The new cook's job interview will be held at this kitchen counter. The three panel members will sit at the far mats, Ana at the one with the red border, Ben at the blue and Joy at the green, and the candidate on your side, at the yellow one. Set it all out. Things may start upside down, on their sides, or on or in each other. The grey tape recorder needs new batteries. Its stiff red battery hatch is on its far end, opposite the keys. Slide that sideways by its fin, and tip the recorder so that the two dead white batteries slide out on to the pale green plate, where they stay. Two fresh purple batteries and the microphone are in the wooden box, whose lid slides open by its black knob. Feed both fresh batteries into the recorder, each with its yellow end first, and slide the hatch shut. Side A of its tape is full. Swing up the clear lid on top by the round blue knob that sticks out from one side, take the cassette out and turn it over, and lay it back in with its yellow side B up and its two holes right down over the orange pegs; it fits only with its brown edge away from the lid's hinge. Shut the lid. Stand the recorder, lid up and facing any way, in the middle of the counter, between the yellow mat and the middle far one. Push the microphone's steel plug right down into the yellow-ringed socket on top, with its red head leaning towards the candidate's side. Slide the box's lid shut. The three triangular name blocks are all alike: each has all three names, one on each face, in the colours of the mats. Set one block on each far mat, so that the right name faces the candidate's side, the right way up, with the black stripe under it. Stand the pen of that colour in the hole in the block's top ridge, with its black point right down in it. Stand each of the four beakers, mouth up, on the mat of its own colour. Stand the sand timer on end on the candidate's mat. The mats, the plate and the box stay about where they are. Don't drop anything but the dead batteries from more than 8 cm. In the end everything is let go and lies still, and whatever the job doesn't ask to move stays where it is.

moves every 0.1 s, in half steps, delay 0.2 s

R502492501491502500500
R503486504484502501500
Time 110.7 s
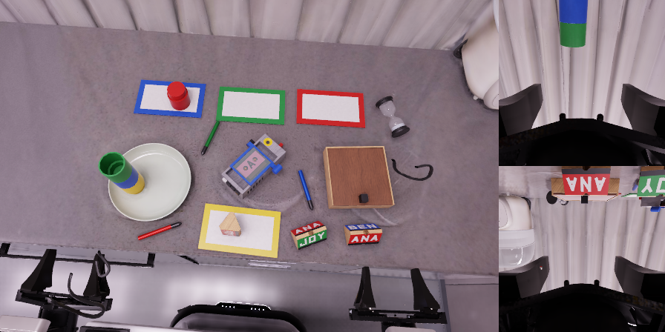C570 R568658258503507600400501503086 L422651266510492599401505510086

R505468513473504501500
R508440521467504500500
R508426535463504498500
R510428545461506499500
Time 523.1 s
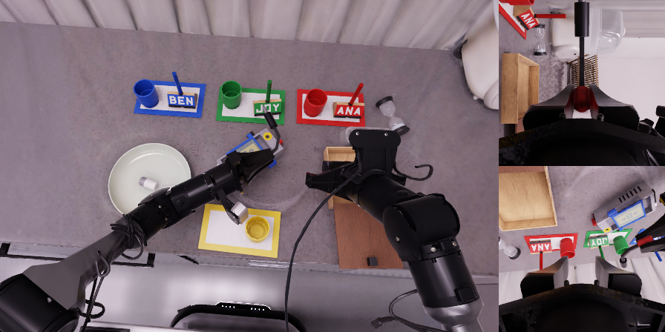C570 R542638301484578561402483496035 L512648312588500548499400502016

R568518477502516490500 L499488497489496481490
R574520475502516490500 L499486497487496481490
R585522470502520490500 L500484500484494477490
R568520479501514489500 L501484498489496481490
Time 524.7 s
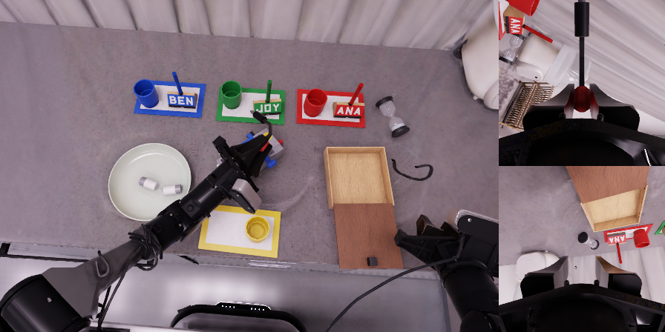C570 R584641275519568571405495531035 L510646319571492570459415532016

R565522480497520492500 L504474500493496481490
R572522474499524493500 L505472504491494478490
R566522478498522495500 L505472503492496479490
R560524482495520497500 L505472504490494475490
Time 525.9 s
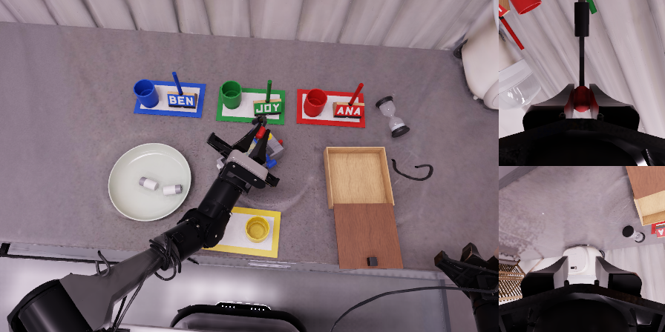C570 R601643263541562567415499553035 L508645326547498588419459542016

R509512509 L507470508484490473490
R506510505 L508472506486490473490
R501504503 L509472504487492476490
R500502500 L513474502492496483490
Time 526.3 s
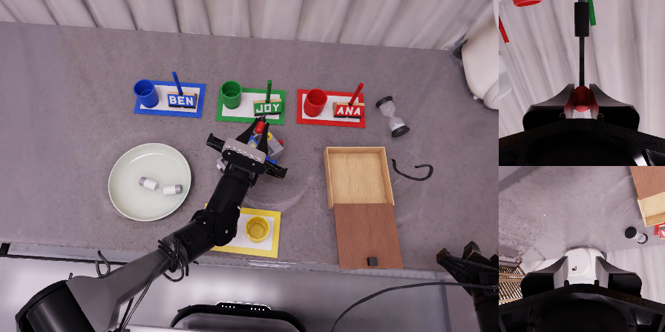C570 R603644264541563566416499554035 L507645329536504593408485537016

R500500500 L515474501496498489490
L517474497504502497490
L519474493507506503490
L519472493512510508490
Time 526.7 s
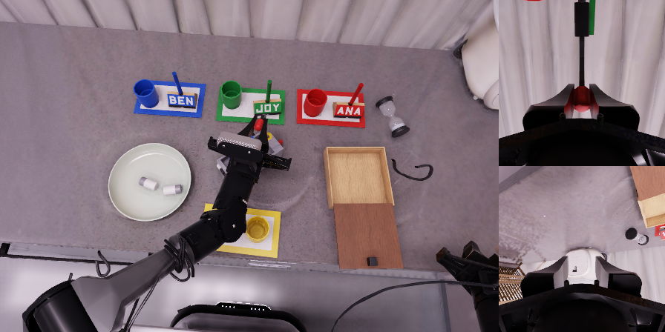C570 R603644264541564565416499554035 L507645330529511595404505529016

L519468493515510511490
L519466493516510512490
L519466493516510512490
L517474492517510510490
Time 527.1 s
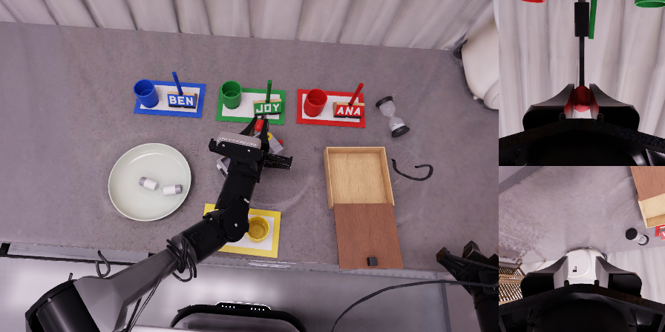C570 R603644264541564565416500554035 L507646330528512595404508527016

L516480494518510509490
L513492495514508507490
L509504495513506506490
L504508495510504507490
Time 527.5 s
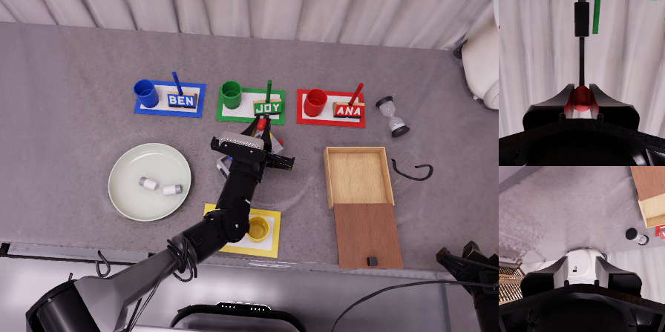C570 R603644264541564565416500554035 L509645330530510595405506530016

L504502495510504507490
L504498497511504510490
L504500497511504510490
L504502497511504510490
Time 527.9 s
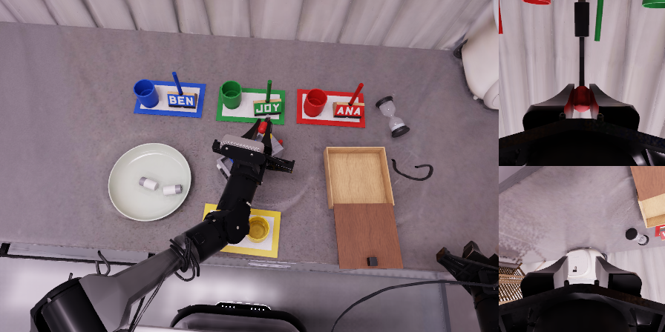C570 R603644264541564565416500554035 L509648330531510595405507530016

L502500496509502509490
L501492498510502507490
L501488498510502507490
L501486498511502505490
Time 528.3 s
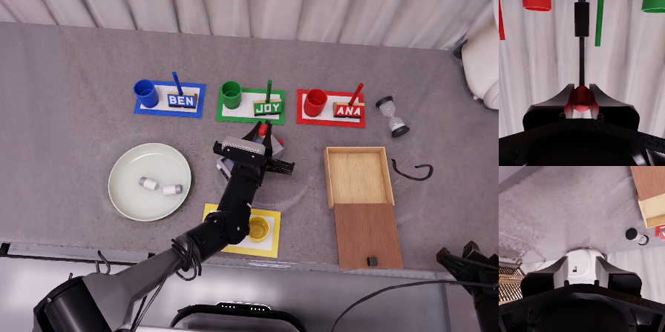C570 R603644264541564565416500554035 L509650330531511594405505531016

L501486498511502505490
L501486498511502505490
L501488498508502506490
L501492498505502504490
L501494498
